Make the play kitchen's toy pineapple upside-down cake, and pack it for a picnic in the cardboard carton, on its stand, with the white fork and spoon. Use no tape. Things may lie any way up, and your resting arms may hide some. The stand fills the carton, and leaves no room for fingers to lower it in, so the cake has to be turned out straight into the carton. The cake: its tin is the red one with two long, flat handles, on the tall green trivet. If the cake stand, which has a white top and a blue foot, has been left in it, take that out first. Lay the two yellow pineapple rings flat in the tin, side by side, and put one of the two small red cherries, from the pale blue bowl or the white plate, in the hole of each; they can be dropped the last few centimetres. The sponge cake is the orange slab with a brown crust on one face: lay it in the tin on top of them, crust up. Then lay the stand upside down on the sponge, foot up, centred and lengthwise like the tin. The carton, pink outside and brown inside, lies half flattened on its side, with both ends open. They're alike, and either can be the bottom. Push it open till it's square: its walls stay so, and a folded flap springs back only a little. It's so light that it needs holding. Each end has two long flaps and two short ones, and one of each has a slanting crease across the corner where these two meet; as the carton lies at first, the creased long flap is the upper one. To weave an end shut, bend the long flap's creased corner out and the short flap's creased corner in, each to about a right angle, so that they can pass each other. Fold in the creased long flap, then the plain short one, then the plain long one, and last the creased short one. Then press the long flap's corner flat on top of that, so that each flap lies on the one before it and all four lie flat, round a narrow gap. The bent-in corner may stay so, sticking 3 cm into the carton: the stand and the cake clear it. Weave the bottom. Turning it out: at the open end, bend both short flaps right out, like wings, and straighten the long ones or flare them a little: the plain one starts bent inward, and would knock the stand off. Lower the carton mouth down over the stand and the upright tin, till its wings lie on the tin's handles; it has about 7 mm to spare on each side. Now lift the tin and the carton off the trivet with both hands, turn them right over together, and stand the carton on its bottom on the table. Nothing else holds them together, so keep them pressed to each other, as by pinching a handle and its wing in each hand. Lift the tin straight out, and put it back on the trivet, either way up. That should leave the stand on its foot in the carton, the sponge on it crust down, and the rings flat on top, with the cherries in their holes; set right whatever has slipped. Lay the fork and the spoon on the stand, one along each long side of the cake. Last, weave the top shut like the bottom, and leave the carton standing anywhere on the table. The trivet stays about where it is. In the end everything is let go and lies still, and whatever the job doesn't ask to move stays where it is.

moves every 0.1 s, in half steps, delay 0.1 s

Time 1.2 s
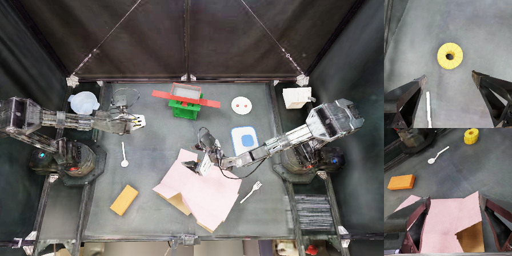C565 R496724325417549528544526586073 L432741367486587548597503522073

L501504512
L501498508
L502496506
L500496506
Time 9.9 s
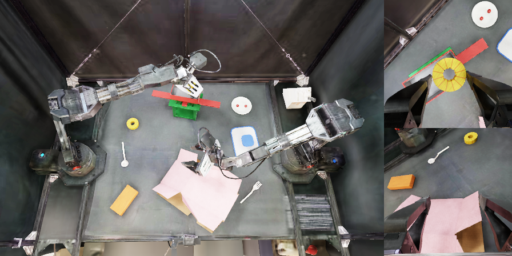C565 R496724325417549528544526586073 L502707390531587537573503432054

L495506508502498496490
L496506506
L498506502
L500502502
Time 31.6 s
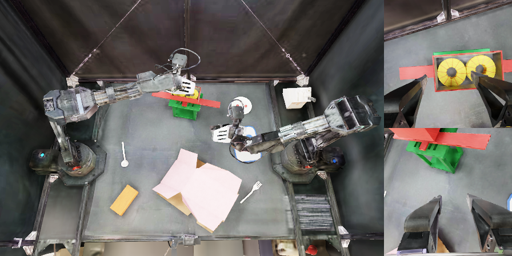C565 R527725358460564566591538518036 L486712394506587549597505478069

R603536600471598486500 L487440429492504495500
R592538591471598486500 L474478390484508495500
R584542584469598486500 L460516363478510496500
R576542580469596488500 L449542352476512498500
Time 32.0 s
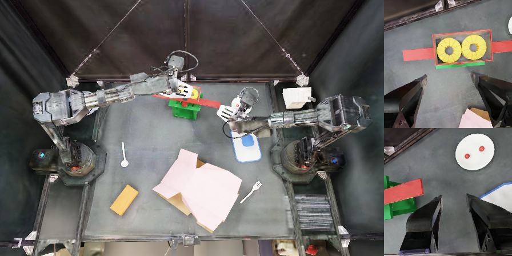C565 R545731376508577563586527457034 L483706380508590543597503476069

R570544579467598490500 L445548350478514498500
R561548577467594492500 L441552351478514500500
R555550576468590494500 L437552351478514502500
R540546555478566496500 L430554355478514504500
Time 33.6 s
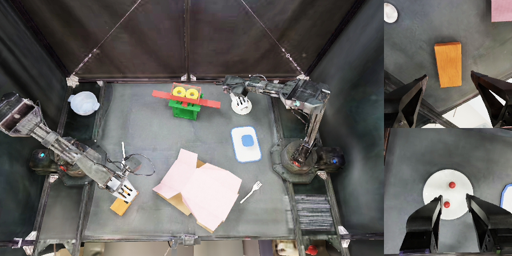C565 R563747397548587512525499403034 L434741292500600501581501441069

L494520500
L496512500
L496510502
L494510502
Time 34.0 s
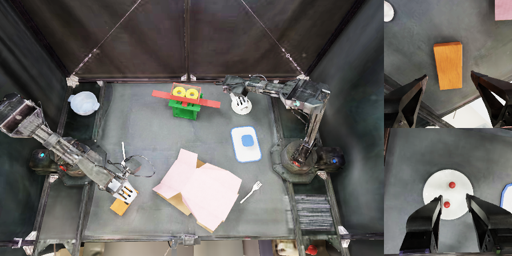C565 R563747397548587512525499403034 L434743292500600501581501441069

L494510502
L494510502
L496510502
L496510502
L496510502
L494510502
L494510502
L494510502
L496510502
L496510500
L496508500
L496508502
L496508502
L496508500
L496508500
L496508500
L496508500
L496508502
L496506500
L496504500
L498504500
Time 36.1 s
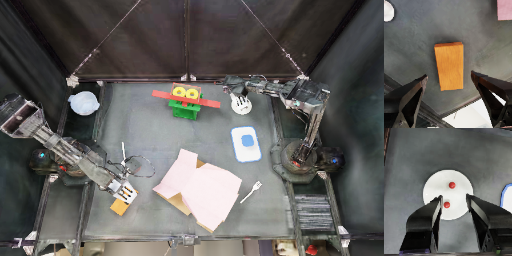C565 R563747397549587512525499403034 L433743292500600502581502441069

R506514500
R512526501
R516534501
R518530501
R516526501
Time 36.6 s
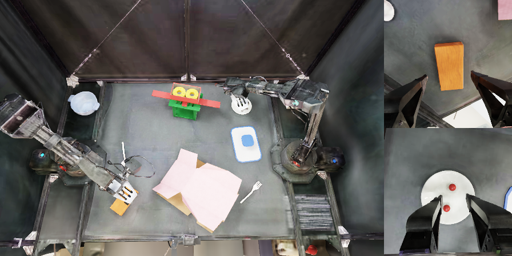C565 R564751398548587512525500403034 L433744292499600502581502442069

R510518501
R510516501
R510514501
R510516501
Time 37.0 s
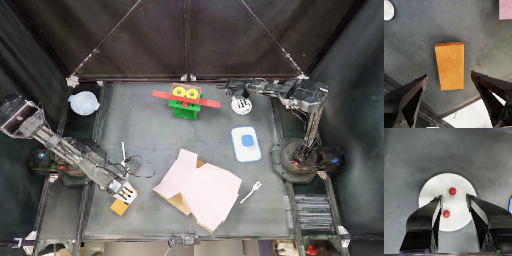C565 R566754398548587512525500403034 L433744292499600502581502442069

R510514501
R510512501
R510512501
R508510501
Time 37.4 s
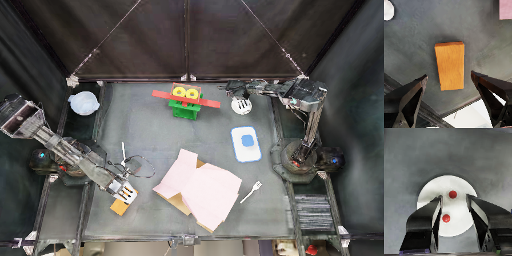C565 R567756398548587512525500403034 L433744292499600502581502442069

R504506498
R504502498
R504502498
R504502498
R504502498
R504502498
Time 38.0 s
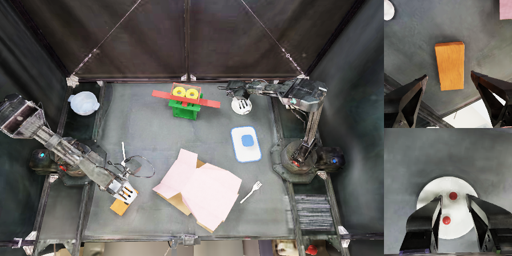C565 R567756398548587512525500403034 L433744292499600502581502442069

hold
hold
hold
R502502498500500500466
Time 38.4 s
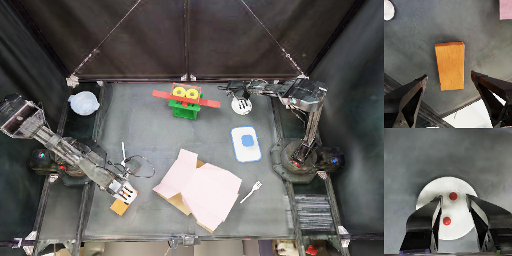C565 R568756398548587512525500403034 L433744292499600502581502442069

R502502498500500500466
R498500500500498500480
R498498502500498500490
R498498502500498500490
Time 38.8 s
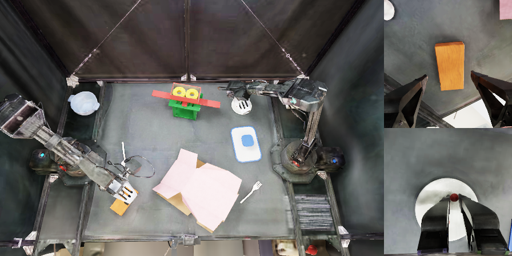C565 R568757398548587512525499403010 L433744292499600502581502442069

R498500502500500500490
R498488502
R498476502
R496444502
R490412503502496504490
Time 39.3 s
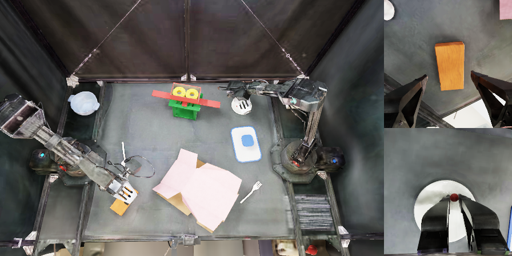C565 R569755397550586511524498403010 L433744292499600502581502442069

R460398501499476510490
R434398497495454514490
R397404488493428518490
R369408480493410520490
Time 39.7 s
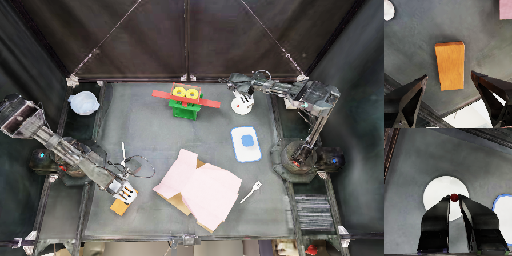C565 R564741397545588516541496409010 L433744292499600502581502442069

R357408478495402520490
R351404475497400518490
R349402477501400516490
R347398475505398514490
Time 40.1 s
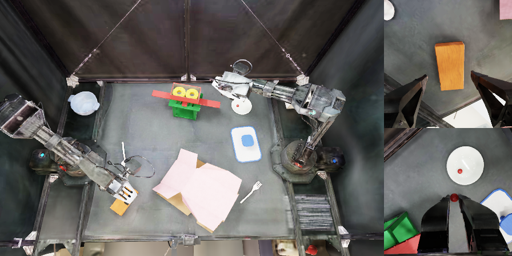C565 R543727394523592531585496448010 L433744292499600502581502442069

R346396473509398513490
R344394471511398511490
R344400471515402509490
R342400470519404509490
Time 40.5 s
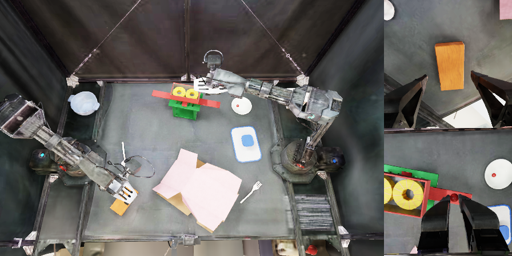C565 R519712390497592540600500508010 L433744292499600502581502442069

R359434488517428509490
R375466505513452509490
R400500527508476507490
R415516536506488506490
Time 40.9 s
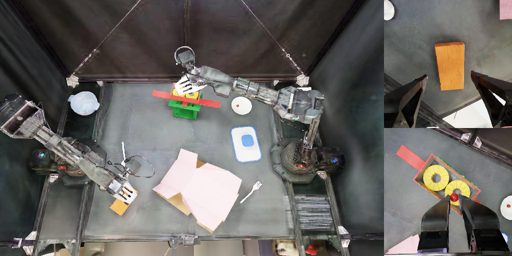C565 R497705390479588542589499546010 L433744292499600502581502442069

R440520528503494508490
R462514519503496508490
R477500510501498508490
R484492503501498508490
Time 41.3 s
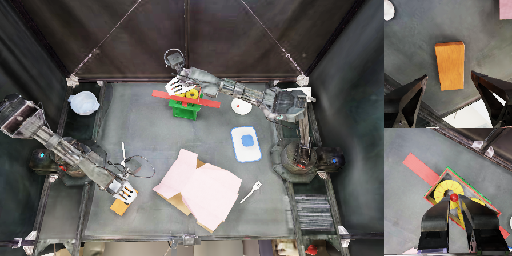C565 R489712394478588542587498549010 L433744292499600502581502442069

R486482501503498508490
R488480499503498508490
R490482497502498506490
R492482499502498506490
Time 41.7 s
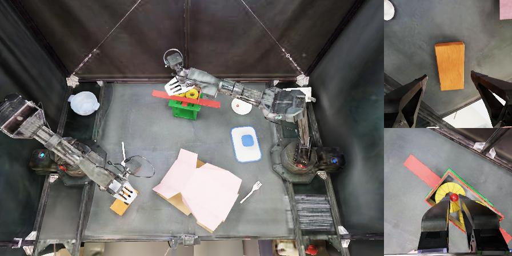C565 R489713395477588542587499549010 L433744292499600502581502442069

R492480499502498506490
R490480497502498506490
R490480497502498506490
R490480497502498506490
R490480497502498506490
R490480497502498506490
R492482499
R494482500
R496484500
R496486500
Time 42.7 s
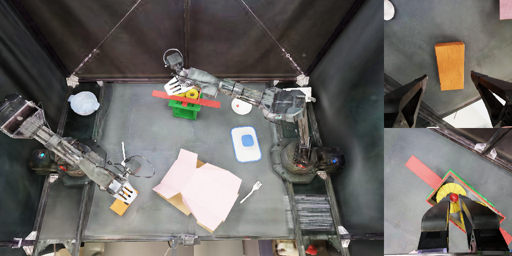C565 R488712395476587542587500549010 L433744292499600502581502442069

R496486500
R496486500
R498486498
R496486498
R498488498
R498488498
R498488498
R498488498
R498488498
R498490498
R498488498
R498494494
R501500492
R501506492
R503514492
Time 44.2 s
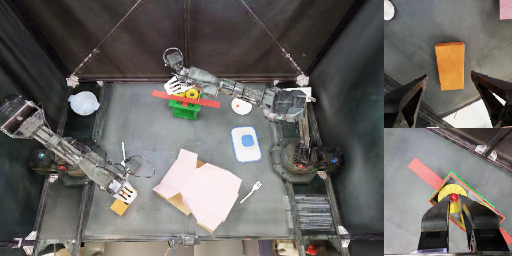C565 R488711395475587543587501549010 L433744292499600502581502442069

R503518490
R503516490
R501512492
R501506492
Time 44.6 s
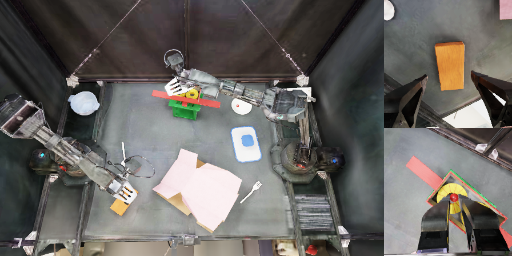C565 R488713395474587543587501549010 L433744292499600502581502442069

R501506492
R501506492
R501506492
R501506492
R501506490
R501504492
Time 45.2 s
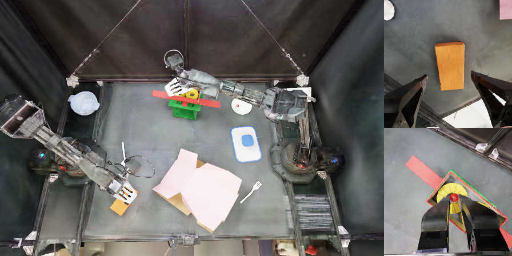C565 R488714394475587543587501549010 L433744292499600502581502442069

R498500494
hold
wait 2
R502498500500500498516
R500500498500500498516
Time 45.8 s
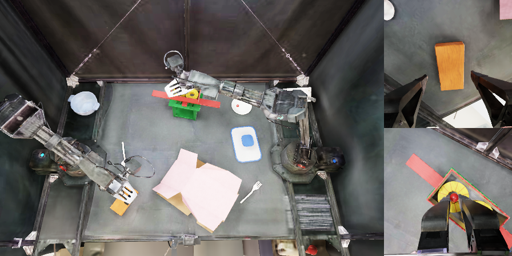C565 R488714394475587543587501550012 L433744292499600502581502442069

R500500498500500498512
hold
hold
hold
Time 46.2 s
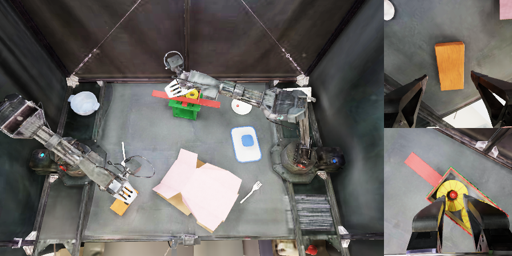C565 R488714393476587543587500549025 L433744292499600502581502442069

hold
R496498500
R498498502
R500472500
R500448500
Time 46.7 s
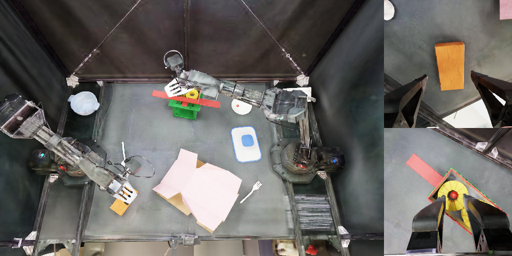C565 R488712393475587543587500549025 L433744292499600502581502442069

R529442492494516502500
R557450486488530501500
R604476480482558503505
R638502478480578503505
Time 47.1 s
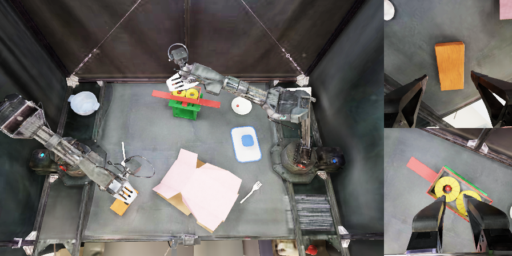C565 R494704391480589542593503537026 L433744292499600502581502442069

R651534487480592501505
R653550497484596497500
R646564509488598493500
R639572512493598489500
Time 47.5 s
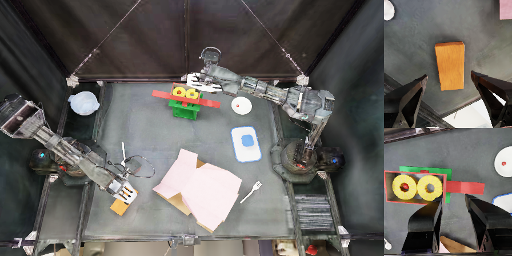C565 R517707388500593537598508481031 L433744292499600502581502442069

R625582519497598486500
R619588525499598482500
R608596530502596478500
R604606536504596474500
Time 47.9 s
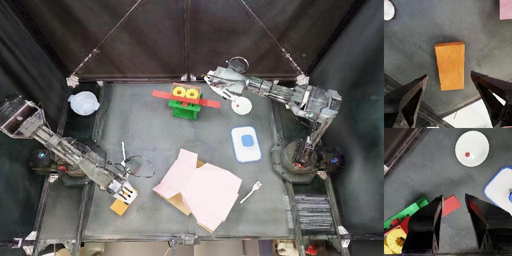C565 R536719390524593528568504427031 L433744292499600502581502442069

R582612532504578474500
R566616527502562476500
R547602515499534482500
R538590507497514488500
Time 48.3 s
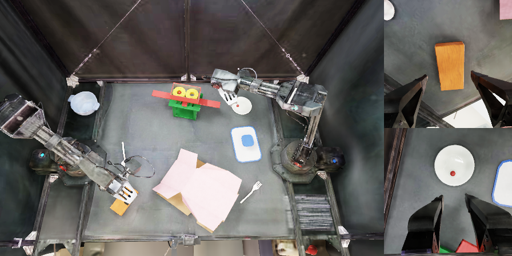C565 R547735396544588516529503404031 L433744292499600502581502442069

R534566502495504492500
R532552502494504494500
R530536502496504494500
R526526500497504492500
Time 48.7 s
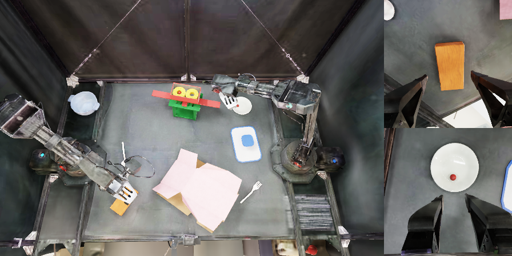C565 R550744397545588515527502404031 L433744292499600502581502442069

R520518497497504492500
R520516497495504492500
R520516497494502494500
R520516497496502494500
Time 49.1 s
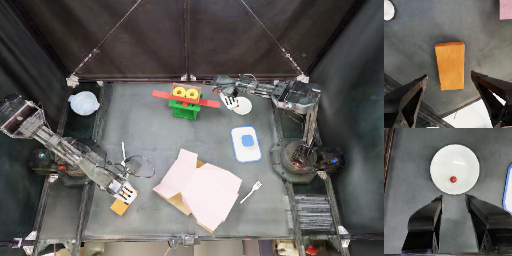C565 R550745397546588514526502404031 L433744292499600502581502442069

R518516497496502494500
R518514497496502494500
R518514497494504494500
R518514497494504494500
R520514497494502494500
R518514497496502494500
R518514497496502494500
R518514497497502492500
R518512497496502494500
R520514497494504494500
R520514497494504494500
R520514497494502494500
R518514495494502494500
R518514497496502494500
R518514497496502494500
R518514495496502494500
R520512497495504492500
R520512497495504492500
R520514497494502494500
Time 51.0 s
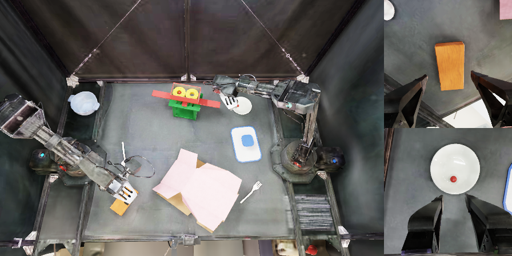C565 R550745397546588514526502404031 L433744292499600502581502442069

R516514497496502494500
R516514497496502494500
R518514497496502494500
R518514497496502494500
R526526498495504492500
R536538499495504492500
R544548499495504490500
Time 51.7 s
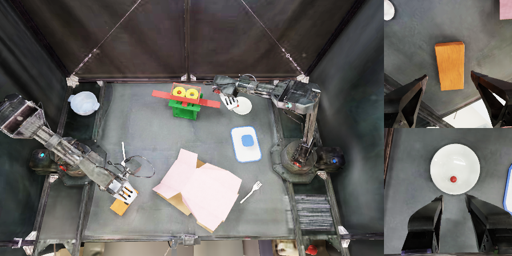C565 R551746397546588514527502404031 L433744292499600502581502442069

R544548501495504490500
R540544499493504491500
R536540499495504492500
R534536496495504492500
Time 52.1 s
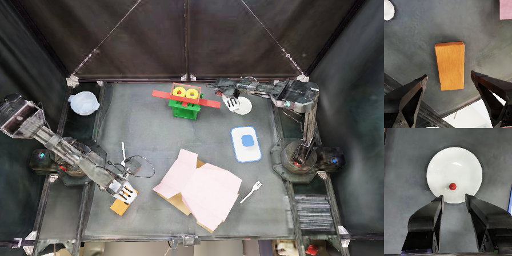C565 R554751398547587514526501403031 L433744292499600502581502442069

R532534496495504492500
R530530496495504492500
R532530498494502494500
R532530498496502494500
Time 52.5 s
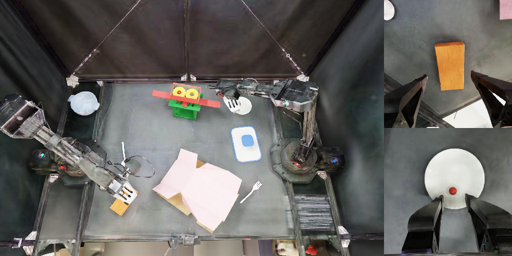C565 R556754398547587513526501403031 L433744292499600502581502442069

R530526498496504494500
R527522494495504492500
R525518494495504492500
R525518494495504492500
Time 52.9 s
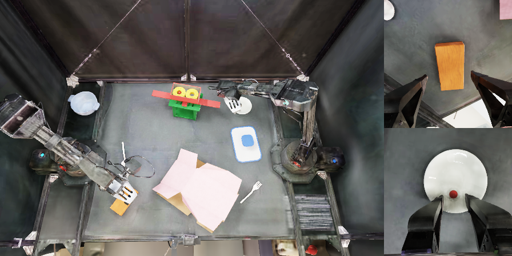C565 R557756399547587513526501403031 L433744292499600502581502442069

R523516494495504492500
R523516494495504492500
R523516494495502492500
R523516494496502494500
R523516494496502494500
R522516496494504494500
R523514494495504492500
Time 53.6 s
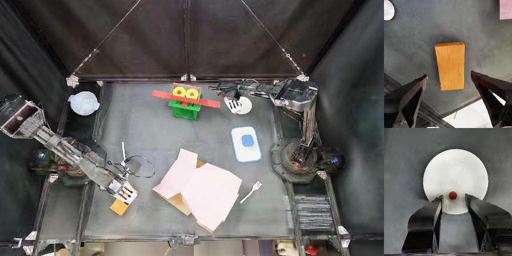C565 R557756399547587513526501403031 L433744292499600502581502442069

R523514494494504494500
R525514494494504494500
R525514494494504494500
R525514494494504494500
R524512496494502494500
R524512496494504494468
R524512496496504494468
R525512494496504494482
R523512494494502494490
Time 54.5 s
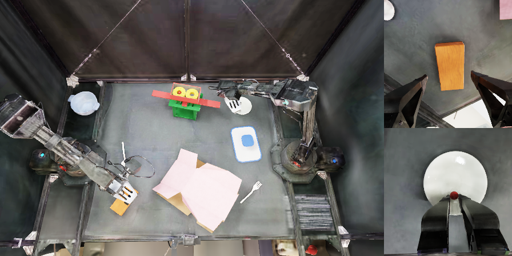C565 R557756399547587513526501403010 L433744292499600502581502442069

R522512496494502494490
R522512496496502494490
R521506493496502494490
R523500494496504494490
R522470496494502494490
R520440495496502494490
R501418492494488498490
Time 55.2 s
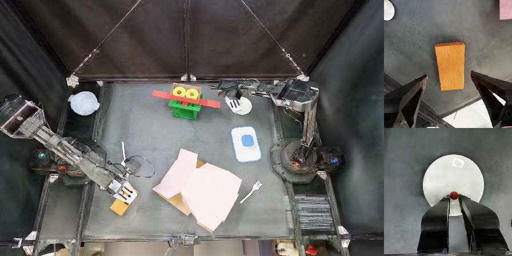C565 R558753398548587513526500403010 L433744292499600502581502442069

R482408493494474502490
R447408484491444507490
R416410476491420509490
R394412470493406510490
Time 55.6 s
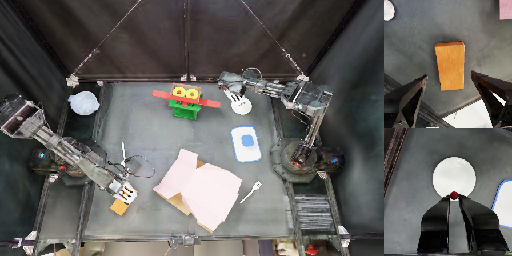C565 R553737397541589520548498412010 L433744292499600502581502442069

R390412470495404508490
R388410474500402506490
R385406476504402504490
R381404475510402501490
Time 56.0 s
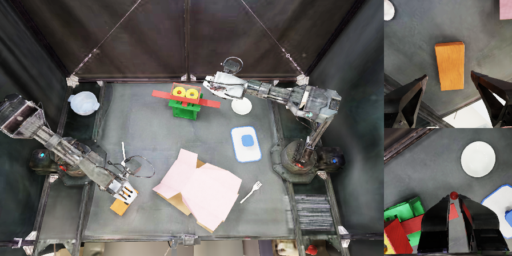C565 R533720392518591537590500457010 L433744292499600502581502442069

R378402473514402499490
R385424484514418499490
R392448498514432499490
R423496516508462497490
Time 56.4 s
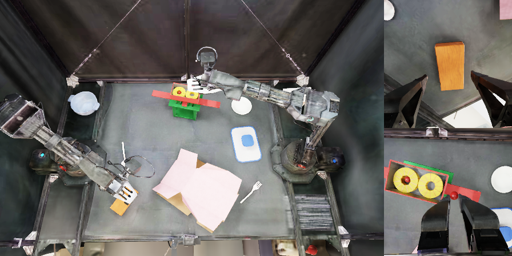C565 R512703387492588547599502513010 L433744292499600502581502442069

R448528524504484496490
R474544520
R489542515
R499528512
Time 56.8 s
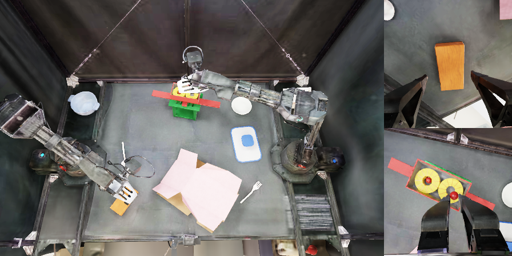C565 R503704389485586548597502526010 L433744292499600502581502442069

R503526510
R505522510
R507524511
R507522511
R507522509
R507520509
R507520511
R505520508
R507520509
R507520509
R505520508
R505520508
R507520509
R507520509
R505520508
R505520508
R507520509
R507520509
R507520509
R505520508
R505520508
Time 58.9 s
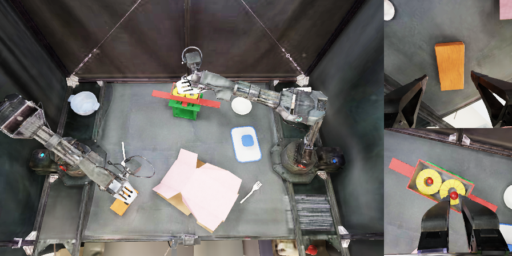C565 R502705390485586548596502526010 L433744292499600502581502442069

R505518508
R505516508
R505516508
R505514508
R503526508
R503538510
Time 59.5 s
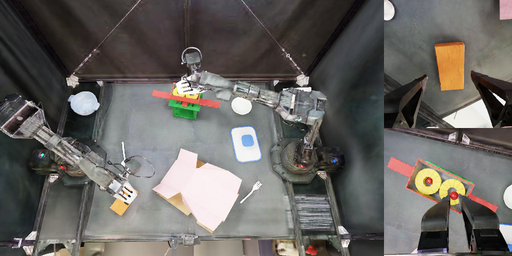C565 R502706390485586548596502526010 L433744292499600502581502442069

R503544510
R503540508
R503538510
R503534508
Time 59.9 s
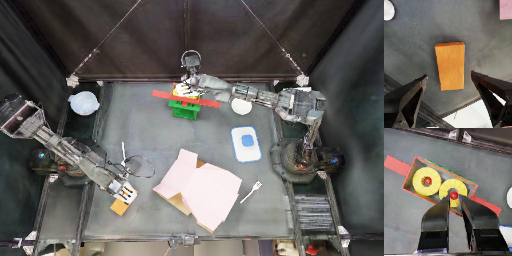C565 R502710390485586548596502526010 L433744292499600502581502442069

R505526508
R505526508
R505530508
R507530509
